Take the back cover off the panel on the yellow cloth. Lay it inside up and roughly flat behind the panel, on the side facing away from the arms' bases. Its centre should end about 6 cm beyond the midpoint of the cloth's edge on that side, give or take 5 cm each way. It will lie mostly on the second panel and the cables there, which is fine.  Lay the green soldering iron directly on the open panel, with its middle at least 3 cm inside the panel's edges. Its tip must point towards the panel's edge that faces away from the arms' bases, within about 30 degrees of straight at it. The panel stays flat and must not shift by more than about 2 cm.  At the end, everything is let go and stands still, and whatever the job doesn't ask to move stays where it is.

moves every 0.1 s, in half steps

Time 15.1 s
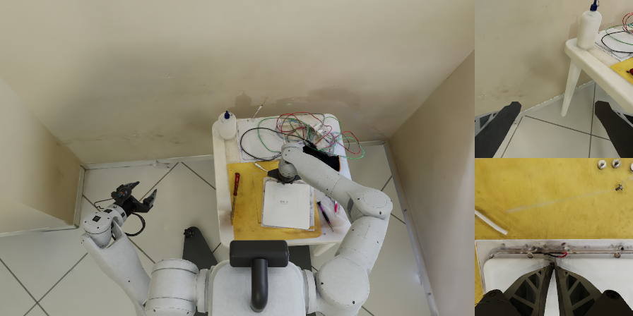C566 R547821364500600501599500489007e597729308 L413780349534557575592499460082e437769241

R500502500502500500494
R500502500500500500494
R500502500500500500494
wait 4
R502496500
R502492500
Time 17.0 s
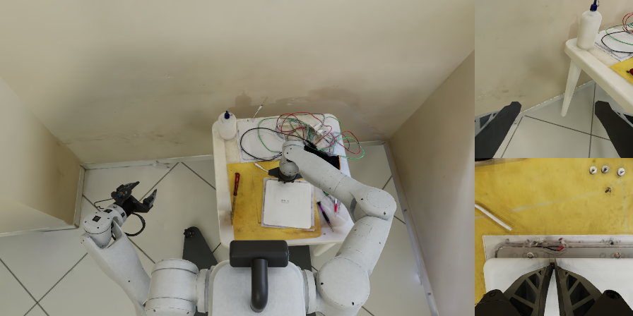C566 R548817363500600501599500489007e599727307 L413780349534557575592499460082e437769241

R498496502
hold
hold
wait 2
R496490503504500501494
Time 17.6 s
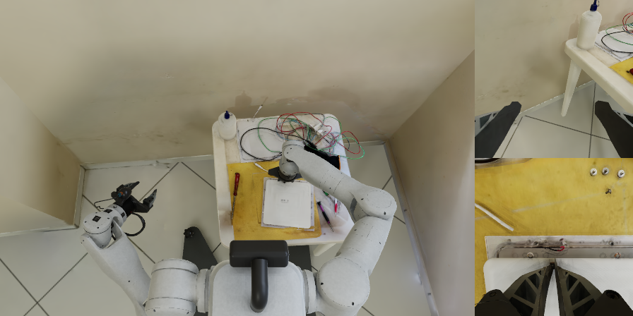C566 R547816364500600502599500489007e599726307 L413780349534557575592499460082e437769241

R491480508509498505494
R484464515517498507494
R481454518522498508494
R475442519524496510494
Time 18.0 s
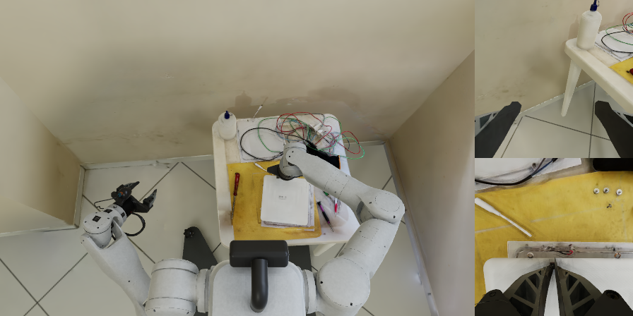C566 R544809367495599514599507491007e604724304 L413780349534557575592499460082e437769241

R473438521528496509494
R471436523530496511494
R471436519528496511494
R473436521528496511494
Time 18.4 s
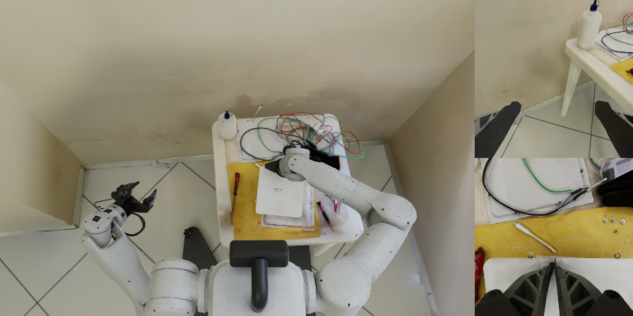C566 R539796371487593534599516495007e609722300 L413780349534557575592499460082e437769241

R471436521528496511494
R473436521528496511494e517506479
R473436521528496511494e515510479
R472440517528498511494
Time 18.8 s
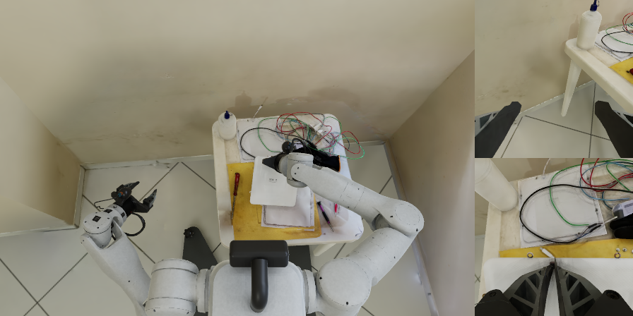C566 R534782377479582553597524501007e612722297 L413780349534557575592499460082e437769241

R472440517528498511494
R470440517526496512494
R473440519526496512494
R473440519528496511494
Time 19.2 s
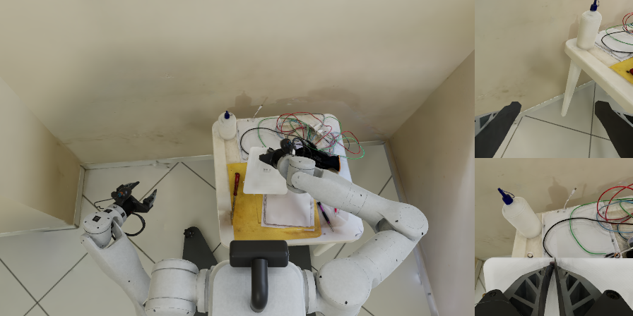C566 R528769381471568568595531509007e614722294 L413780349534557575592499460082e437769241

R475440519528496511494
R474442517528496511494
R475440519528498509494e497518494
R472442517526498510494e495522497
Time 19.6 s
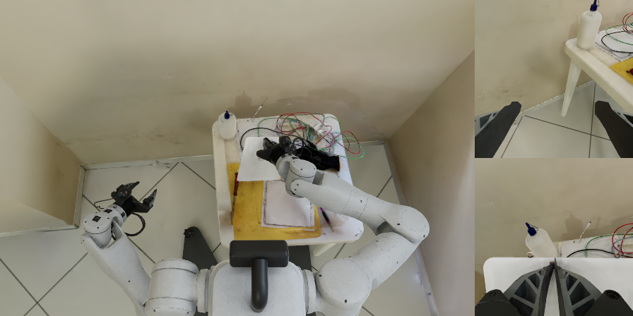C566 R523756385466550580592535518007e615723293 L413780349534557575592499460082e437769241

R469440518526496512494
R474448515524496510494
R478456514522498508494
R485478507511498506494
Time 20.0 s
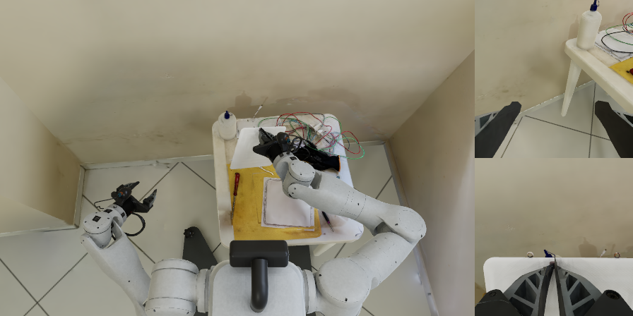C566 R519745389461534586589538525007e614725293 L413780349534557575592499460082e437769241

R492498499
hold
hold
hold
hold
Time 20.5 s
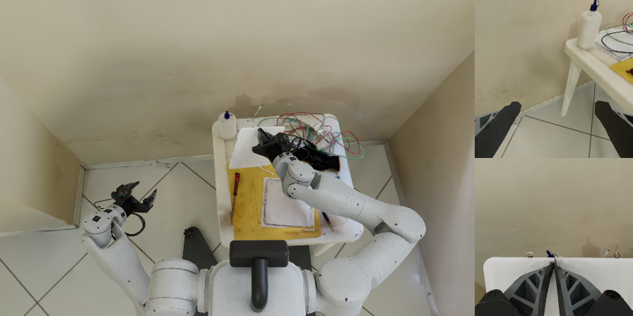C566 R518745388461533586589538526007e614725293 L413780349534557575592499460082e437769241

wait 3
L509498507502502498500e499500504
L535490526505510495500e496500513
L572480553510518488500e490502526
L606468573515526483500e484500539
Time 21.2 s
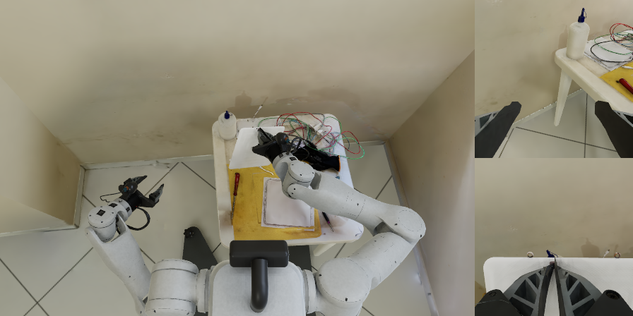C566 R518746389461533586589538526007e614725293 L423777355544550575588495452082e436769245

L634462581517532479500e482500548
L654456579516538475500e479496556
L666452571514540473500e476494563
L670454558510538474500e477490565
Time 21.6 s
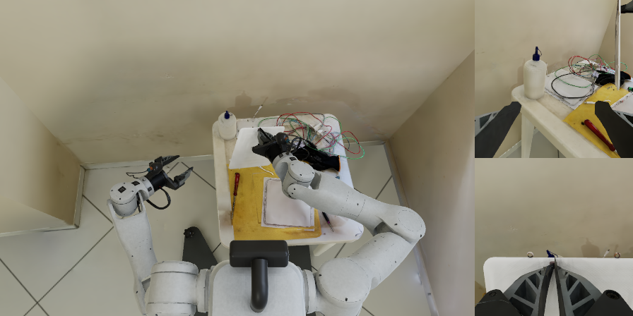C566 R518746388461533586589538526007e614725293 L450769369567534566573488433082e432768254

L667462540506536475500e478488563
L657472526500536478500e478484561
L640484515495532481500e478480559
L619492506491526485500e479480552
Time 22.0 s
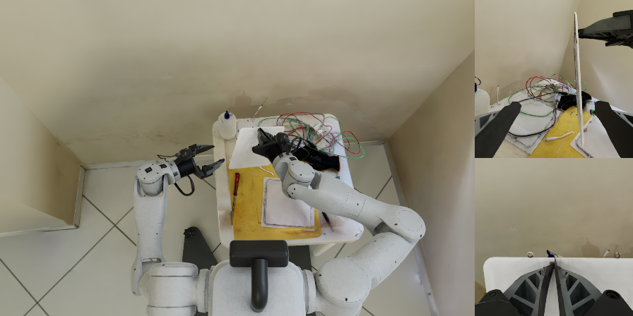C566 R518745389461533586589538526007e614725293 L485763375587519546550475417082e428765266

L597502500488520488500e481480544
L575508497488516492500e486482535
L552512497491512495500e488486526
L528508499496506499500e493492515
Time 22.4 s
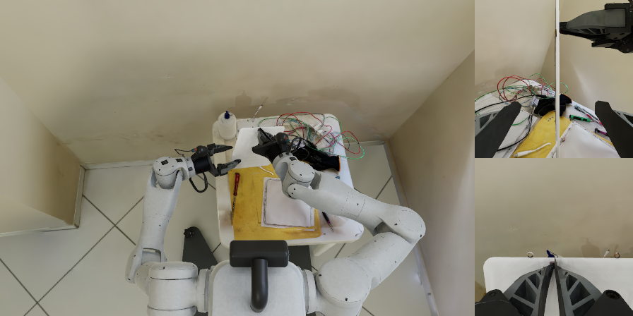C566 R518745389461533586589538526007e614725293 L499764374592517536539466414082e425762273

L510504500e497496505
hold
hold
hold
hold
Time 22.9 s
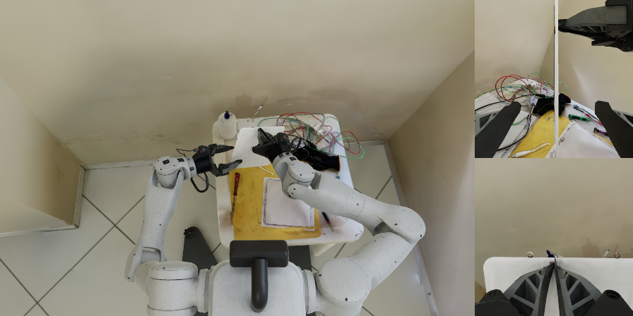C566 R518745389461533586589538526007e614725293 L500764374592517535539466414082e425762273

L500500500500500500460
L500500500500500500460
L500500500500500500460
L500500500500500500460
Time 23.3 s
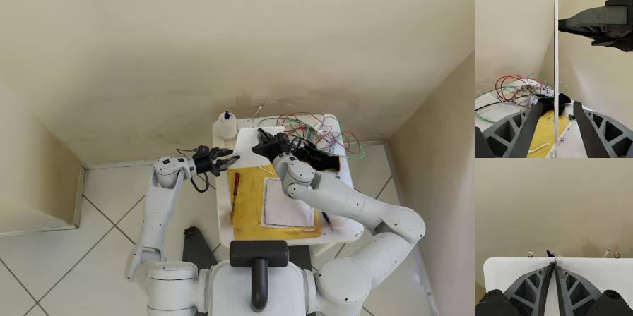C566 R518745389461533586589538526007e614725293 L500764374592517535539466414030e425762273

L500500500500500500462
L500500500500500500478
hold
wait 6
R500500500500500500517
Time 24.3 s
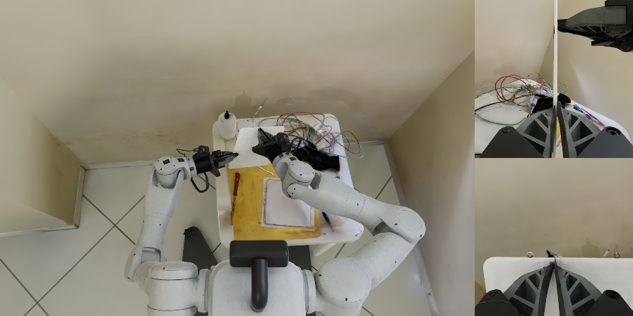C566 R518745389461533586589538526008e614725293 L500764374592517535539466414004e425762273

R500500500500500500517
R500500500500500500514
hold
hold
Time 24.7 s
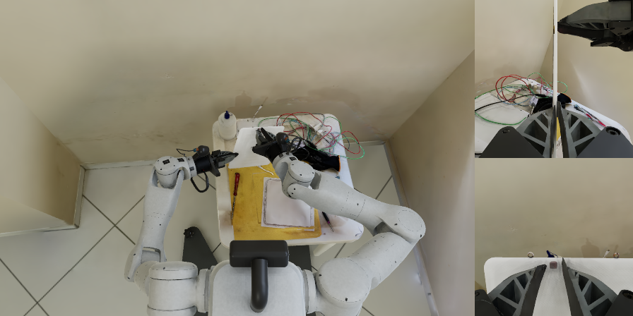C566 R518745389461533586589538526023e614725293 L500764374592517535539466414004e425762273

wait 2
R512478474
R523458447
R532444436
R529442434
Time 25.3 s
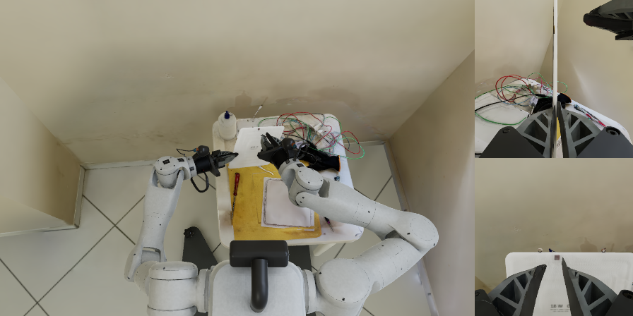C566 R523738379461534586589539526023e619721287 L500764374592517535539466414004e425762273

R518464460
R506486487
hold
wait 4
R498508502499498496500e498498502
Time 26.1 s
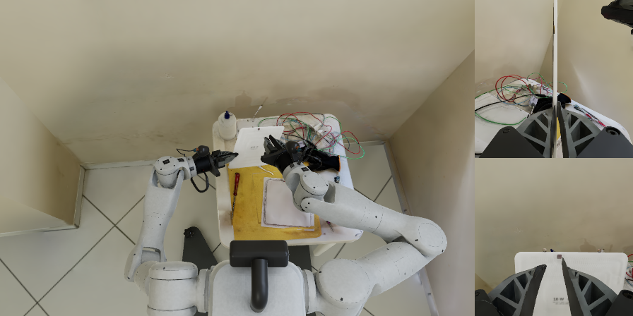C566 R524735375461533586589538526023e621719284 L500764374592517535539466414004e425762273

R492530512496492490500e495498509
R484566523491484483500e491496520
R483604529486476476500e487494529
R490638526480470467500e483490533
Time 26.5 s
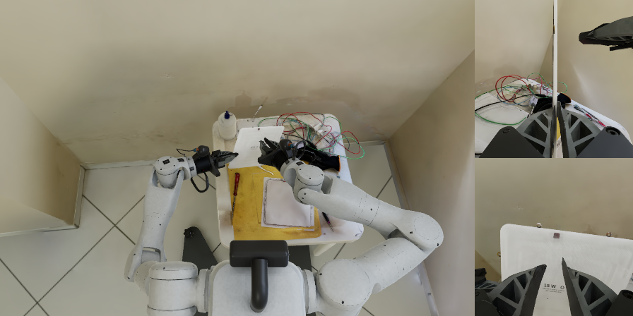C566 R521750379454545576589528537023e619717288 L500764374592517535539466414004e425762273

R509670519473468460500e480484538
R536690508466466457500e477478543
R574698495459468452500e477474543
R617692482455474449500e475470541
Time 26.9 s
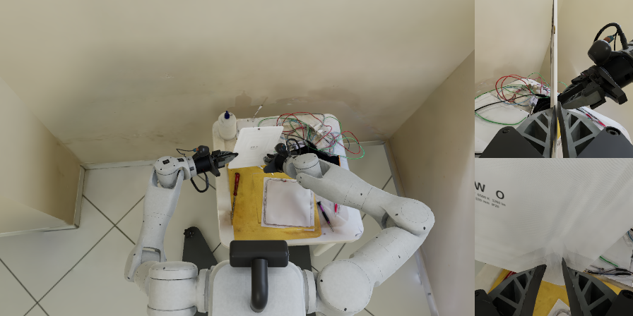C566 R529788378457576548583513554023e615713296 L500764374592517535539466414004e425762273

R653668472451482450500e474466539
R683632467451490450500e475462535
R696590471453500453500e475462531
R688550474460506458500e476464526
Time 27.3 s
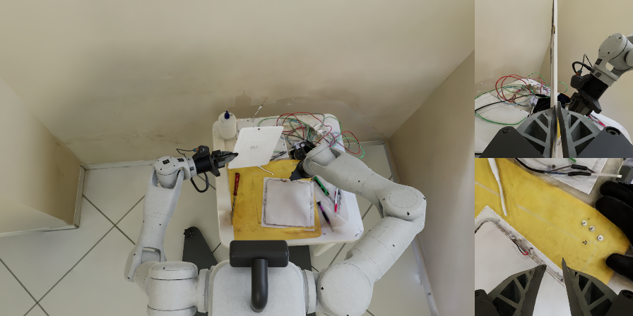C566 R564813370483598514583506556023e610706303 L500764374592517535539466414004e425762273

R665520480468510465500e481468521
R628500486477510473500e484476515
R576494495489506484500e491486510
R531496501497502492500e495494505
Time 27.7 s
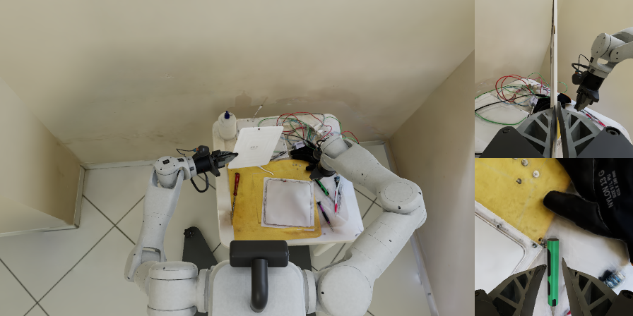C566 R586814367499600501586500551023e608702305 L500764374592517535539466414004e425762273

R506500501
hold
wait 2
L507504505513494506497
L514508512527490514496
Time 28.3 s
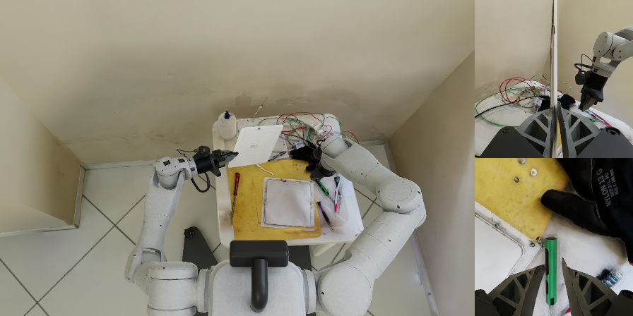C566 R586814367500600500586500551023e608702305 L500765375590518539542474413004e425762272

L520512509531488515497
L520512509531488515497
L522514508529488515497
L522512508529488517497
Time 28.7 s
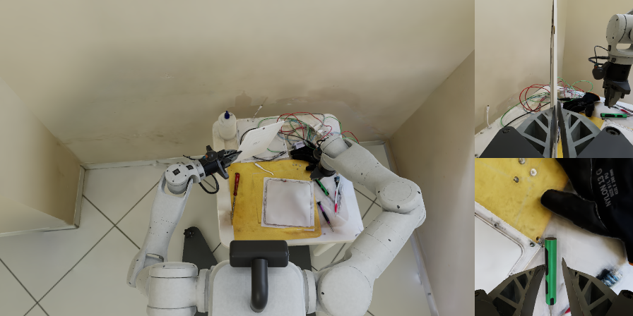C566 R586814367500600500586500551023e608702305 L503767378584517551552499415004e427764269

L522512508531490517496
L520512509531490515497
L520514509529488515496
L521512506529488515497
